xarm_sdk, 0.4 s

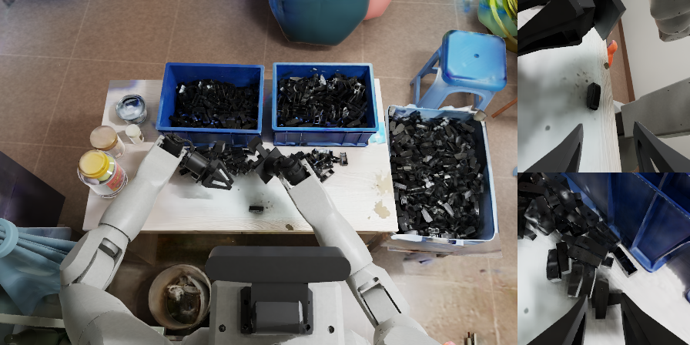R 598 47 57, 46 54 -71, 76 -65 0, 31. L 508 132 91, -44 -83 -35, -71 8 70, 45. Camera 59 13 1268, 38 2 -92, 1 -100 -2
right.set_servo_cartesian([598.3, 47.3, 57.0, -179.6, -44.8, 49.0])
right.set_gripper_position(290)
left.set_servo_cartesian([508.4, 131.7, 90.7, 116.5, -38.2, -45.2])
left.set_gripper_position(425)

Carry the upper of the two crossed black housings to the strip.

right.set_servo_cartesian([597.9, 45.8, 50.3, -179.7, -45.2, 49.0])
right.set_gripper_position(296)
left.set_servo_cartesian([507.6, 131.7, 91.1, 116.0, -38.0, -44.9])
left.set_gripper_position(434)
